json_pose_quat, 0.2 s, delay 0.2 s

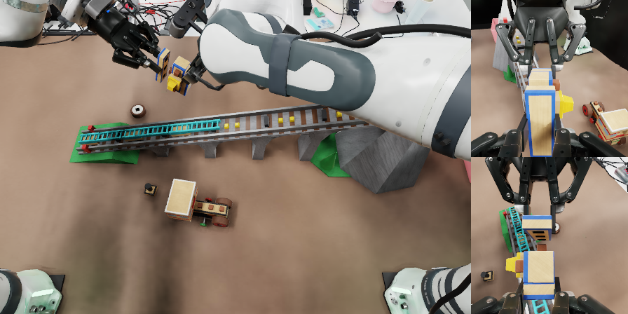R 488 89 323, 17 51 -84, 93 -38 -4, 32. L 518 168 327, -36 -78 -51, -92 39 5, 31. Camera -1 -5 847, 45 -3 -89, 0 -100 3
{"right": {"position": [0.488, 0.089, 0.323], "rotation": [0.173, -0.799, -0.531, -0.224], "gripper": 0.032}, "left": {"position": [0.518, 0.168, 0.327], "rotation": [0.422, 0.491, -0.718, 0.255], "gripper": 0.031}}

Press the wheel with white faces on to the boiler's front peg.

{"right": {"gripper": 0.000}, "left": {"position": [0.514, 0.156, 0.320], "rotation": [0.421, 0.493, -0.714, 0.264], "gripper": 0.000}}
